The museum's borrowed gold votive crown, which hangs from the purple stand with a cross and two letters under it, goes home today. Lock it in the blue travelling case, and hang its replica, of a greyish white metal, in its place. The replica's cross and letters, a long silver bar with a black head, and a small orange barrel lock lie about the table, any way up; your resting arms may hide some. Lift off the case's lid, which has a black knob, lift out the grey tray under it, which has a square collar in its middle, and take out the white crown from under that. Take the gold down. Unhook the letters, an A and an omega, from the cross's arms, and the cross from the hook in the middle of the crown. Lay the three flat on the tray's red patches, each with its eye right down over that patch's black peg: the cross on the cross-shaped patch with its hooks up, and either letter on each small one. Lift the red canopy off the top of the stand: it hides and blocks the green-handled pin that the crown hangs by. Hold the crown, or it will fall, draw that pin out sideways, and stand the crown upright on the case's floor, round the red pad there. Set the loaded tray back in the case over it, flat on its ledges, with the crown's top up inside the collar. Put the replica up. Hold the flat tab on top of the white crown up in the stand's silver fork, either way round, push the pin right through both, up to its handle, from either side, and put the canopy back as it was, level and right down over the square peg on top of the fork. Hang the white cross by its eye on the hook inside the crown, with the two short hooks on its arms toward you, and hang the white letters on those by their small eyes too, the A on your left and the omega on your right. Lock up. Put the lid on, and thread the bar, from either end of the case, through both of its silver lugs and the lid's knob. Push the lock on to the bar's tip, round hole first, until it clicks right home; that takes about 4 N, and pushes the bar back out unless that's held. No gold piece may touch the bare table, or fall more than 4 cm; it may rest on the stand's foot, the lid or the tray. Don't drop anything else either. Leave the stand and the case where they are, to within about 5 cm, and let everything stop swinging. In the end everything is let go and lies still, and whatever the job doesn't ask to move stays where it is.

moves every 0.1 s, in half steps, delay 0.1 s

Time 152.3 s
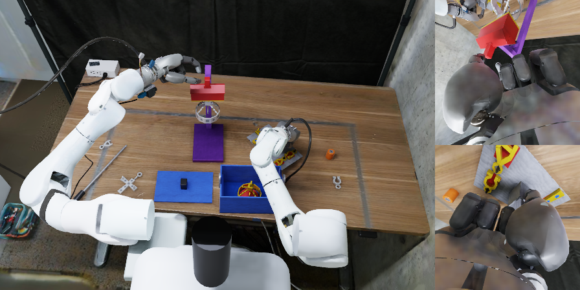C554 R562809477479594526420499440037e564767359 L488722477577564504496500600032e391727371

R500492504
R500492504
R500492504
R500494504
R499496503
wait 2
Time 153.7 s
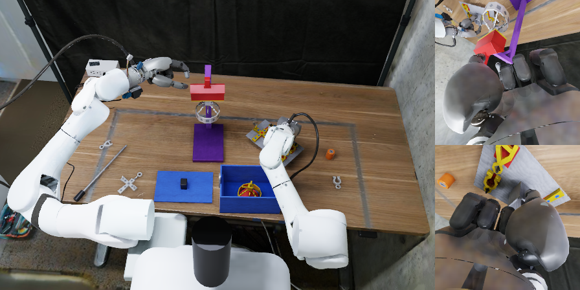C554 R562803478476594526429501429037e571767357 L477725473571571500504496600031e387723364

R504470495500478500490 L443552474503510514500
R504482495500486500490 L461536487500504509500
R503480494500486500490 L469538485500504509500e502520483
R498476492498480501490 L467550477504510512500e504526478
R502468492500478500490 L462560470504510512500
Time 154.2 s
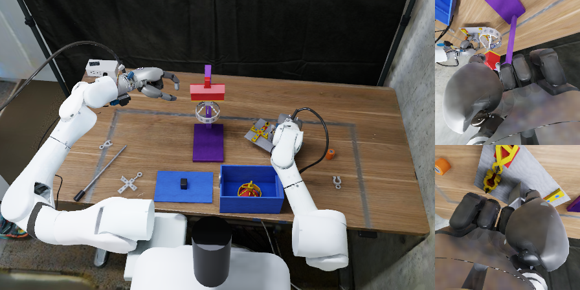C554 R561797477471594521442500419037e578767355 L468735468563578497512493599031e385723358

R505478497502488499490 L473540483500504509500
R502480492500486500490 L475542482500506509500
R495478487498480501490 L472550477504510512500
R501468488500478500490 L464566471502510512500e503520476
R503480494500488500490e534486500 L477542483501504506500e503518485
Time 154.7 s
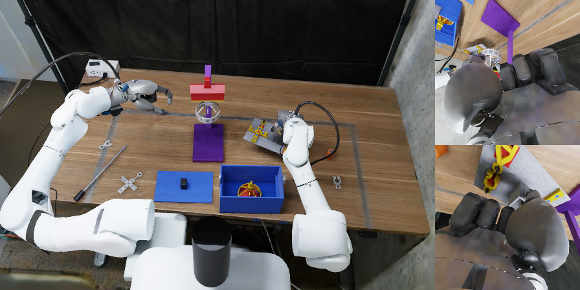C554 R559791475468593516457500410037e586765354 L461746462554584495521492597031e385726353

R500480491500488500490e534484500 L477540483501504506500
R493472486500480500490 L472548477503508510500
R489464483500476500490 L464564471502510512500
R500476491500488500490 L477542483501506506500
R495476487500486500490 L477540483501506506500
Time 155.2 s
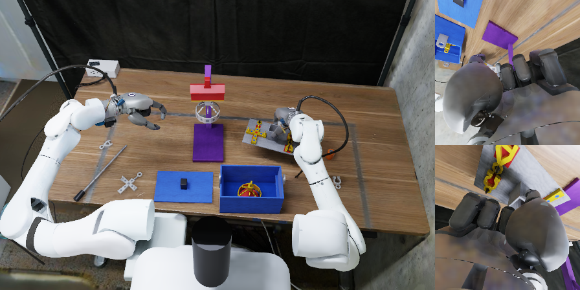C554 R558784471466593510471500404037e595761353 L453759456546588493529492595031e385729348

R487472475500480500490e538480498 L470550477503508510500
R488462473500478500490e544474497 L463562472504508512500
R495476487501486497490 L477540483502504508500
R489476479502486499490 L479540482501506506500
R478472462498482501490 L472550477503510510500
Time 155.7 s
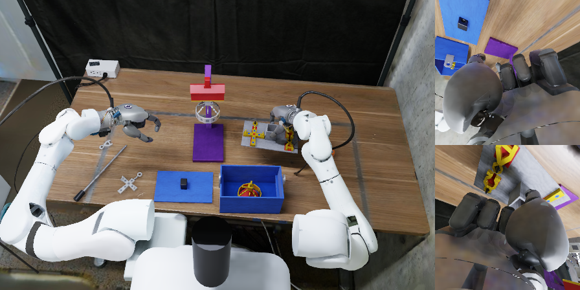C554 R554778466465593505486499401037e601757353 L448769451539592494535491593031e385730345

R472466451498478501490e536478490 L464564471502510512500
R485478472500488500490e536476495 L479540482501504506500
R486484469499492498490 L482540483501506506500
R473484453498490501490 L474550477504510512500
R464480440498488501490 L469564471505510513500
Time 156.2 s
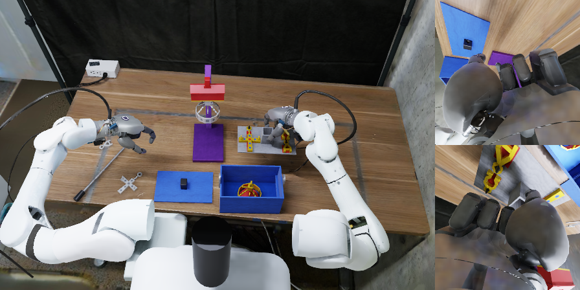C554 R548772457464593499498498400037e607754351 L441780446530595494543492590031e386731344

R482490462500494500490e531478486 L483540482501506506500
R484494461500496500490e536474483 L483538482501506506500
R481498447 L475550479504510512500
R464498433496496502490 L470564473505510513500
R477502456e521484484 L484538483501506506500
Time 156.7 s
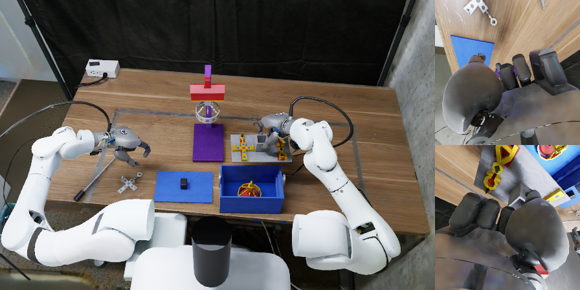C554 R542769445464593497503498400037e611751347 L434793441519598495551494586031e387733342

R486504465e527476488 L483538482501506506500
R491504462 L475550479506510511500
R480506449497500499490 L472562472505512513500
R488506465 L487534484501506506500
R489506472498502501490e519480490 L488534486502506508500e497494495
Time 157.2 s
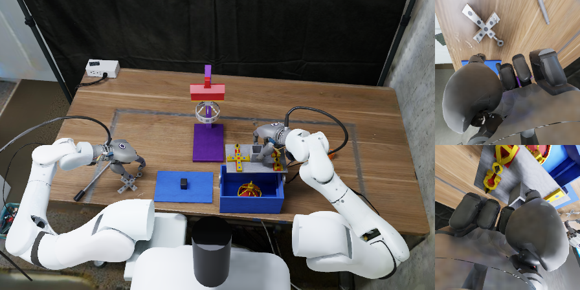C554 R538770436463593496503497400037e615749342 L428805436509600497558497581031e388737341

R494510472e524474490 L485544485506510511500e494492494
R492510468499502498490 L485550476502510512500
R492510472 L491538480502510508500
R494508480 L497528486503508505500
R498510479498502501490e514484493 L501514493
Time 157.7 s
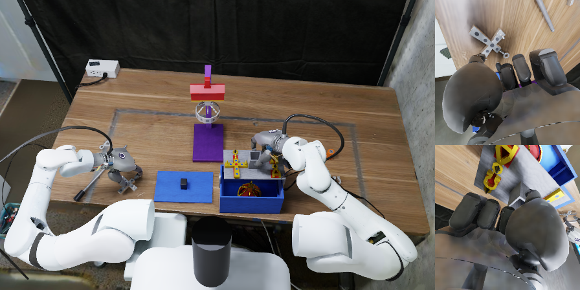C554 R536771430463593497501497400037e618746340 L424814432500600500564500577031e388736340

R498508479e516482492 L504506495e489480501
R497508477 L504502498e488476502
R497508481497502499490 L501506493
R499508485 L503506494
R498508483 L504502498
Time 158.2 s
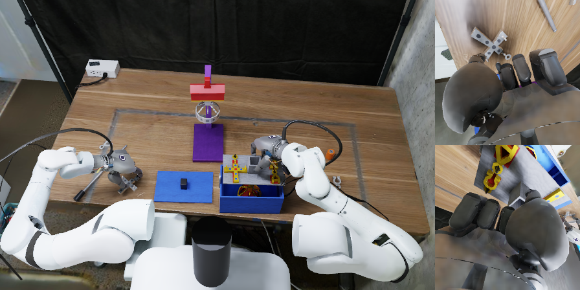C554 R536772426463593497499496400037e620743338 L424815432500600500565500576031e387734339

R498508483
R501506488e509488495
R502502495e507488501 Le495486503
Le495488503
hold
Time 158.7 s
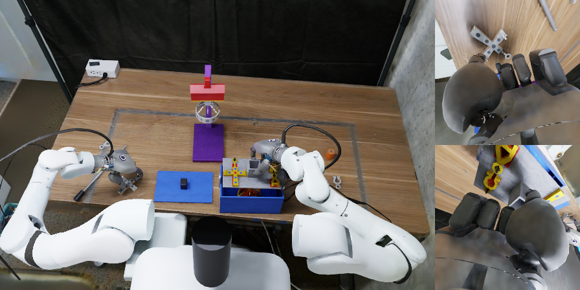C554 R536773423463593497498496400037e621742337 L424815432500600501565500576031e386733340

hold
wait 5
R500508500501502502490
R499516498
R500526496
R501530497
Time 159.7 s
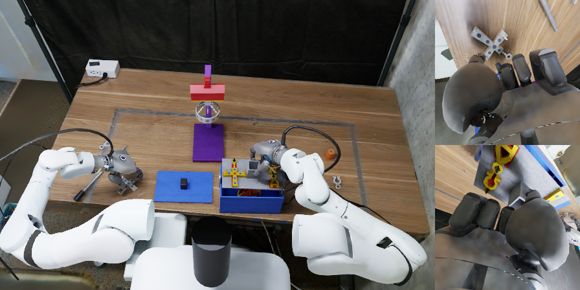C554 R535775423462593498498497400037e621742335 L424816432500600500565500576031e386732340

R501530497
R502524499
R502520499
R502518499
R502518499
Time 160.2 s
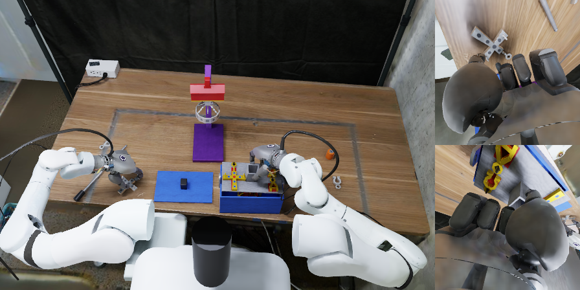C554 R535780423462593497498496400037e620743333 L424816432500600500565500576031e386732340

R502518499
R502514499
R500508500
R500504500
hold
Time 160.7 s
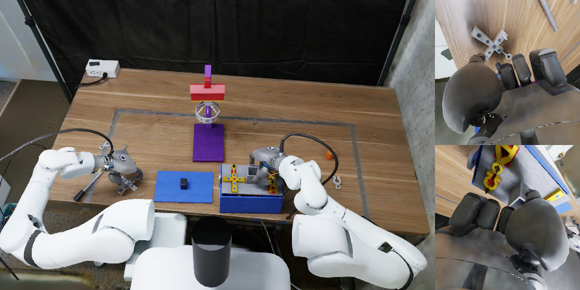C554 R535783422462593497498496400037e620743332 L424816432500600500565500576031e386732340

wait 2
R501504502
R499506503
R498508501
R498510501
R499506503
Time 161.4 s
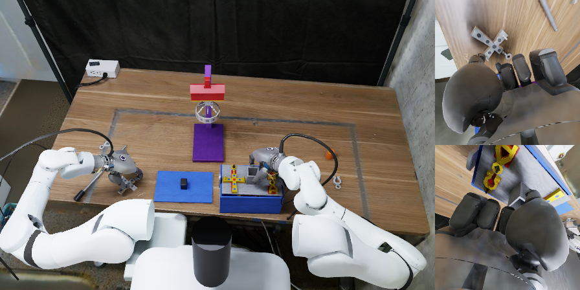C554 R535784423463593497498496400037e620744331 L424816432500600500565500576031e386732340

R502506504
R502504504
R504504503
R502504499502502499490
R500506500505502497490
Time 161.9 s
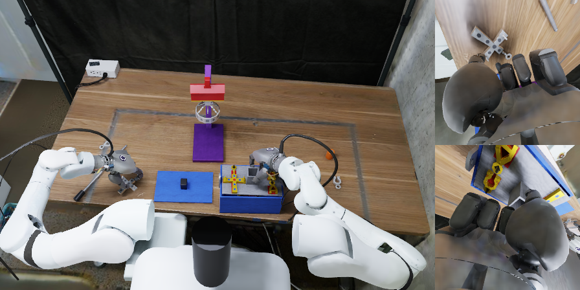C554 R536785423463593497498496400037e620744331 L424816432500600500565500576031e386732340

R499508498505500497490
R498512496505500497490
R498514496
R498514496
R501516497
